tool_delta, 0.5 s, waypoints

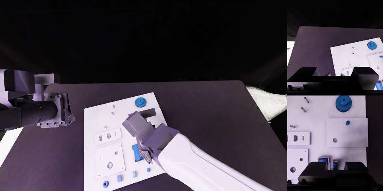R 4 520 107, -11 93 35, 96 2 27, 12. L -284 398 183, -4 82 57, 100 1 6, 33. Camera 565, -2 81 58, 100 3 0

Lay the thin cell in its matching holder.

R494502508498497499488 L500500501501500500499
